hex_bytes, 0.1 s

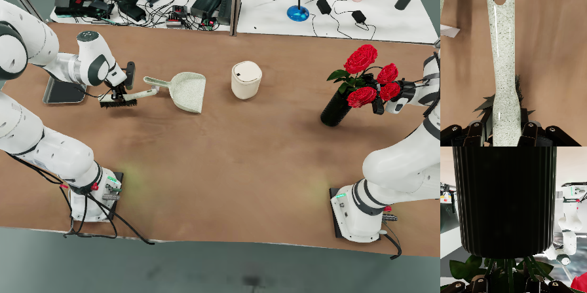R 544 785 676, -99 -1 14, -14 1 -99, 37. L -431 930 718, 3 100 2, 4 2 -100, 35. Camera 1030, 1 89 45, 100 -1 0

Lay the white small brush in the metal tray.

801809800800800800FFF7A07B37FC7FB7F8794FEA
